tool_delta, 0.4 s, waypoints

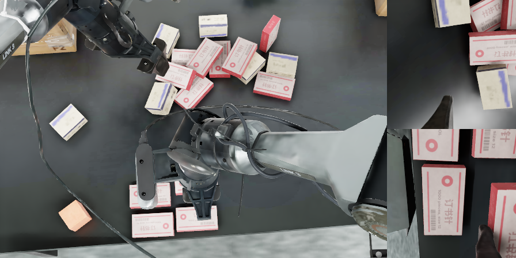R -22 790 168, -2 100 0, -8 0 100, 38. L -115 737 358, 31 95 0, 82 -27 -50, 86. Camera 853, -4 95 31, 100 4 0

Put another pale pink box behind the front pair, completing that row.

R504493513500498501494 L523515514496502492500
